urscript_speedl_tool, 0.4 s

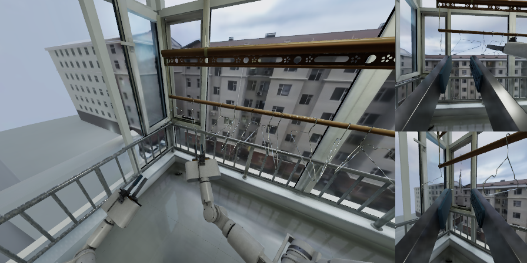R 7 408 576, -14 -35 92, 99 -1 15, 28. L -275 508 441, 48 -41 78, 85 0 -52, 28. Base. Camera 470, 0 47 88, 100 0 0

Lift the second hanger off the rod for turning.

speedl(in_tool([0.014, -0.006, 0.063, -0.03, 0.09, 0.00]), a=5) # right
rq_move(179) # right
speedl(in_tool([0.000, 0.001, 0.000, 0.00, 0.00, 0.00]), a=5) # left
rq_move(180) # left
set_base([0.000, 0.000, 0.000])
